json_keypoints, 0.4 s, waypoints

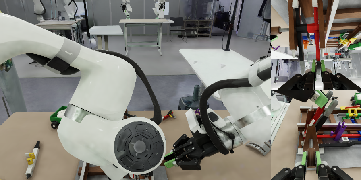R 362 -130 85, -4 86 -50, 100 5 1, 17. L 378 -19 161, 79 5 -62, -6 100 0, 8. Camera -108 -34 557, 90 1 -43, 1 -100 -1
{"right": {"points": [366.6, -233.1, 145.9, 343.3, -130.5, 85.2, 380.2, -128.6, 85.6]}, "left": {"points": [283.8, -24.5, 234.9, 377.3, -4.7, 160.9, 378.9, -32.4, 160.8]}}

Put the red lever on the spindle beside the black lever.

{"right": {"points": [366.4, -222.4, 145.7, 351.3, -119.4, 85.1, 371.7, -118.3, 85.3]}, "left": {"points": [283.7, -24.5, 234.9, 377.4, -8.6, 160.9, 378.5, -28.6, 160.9]}}
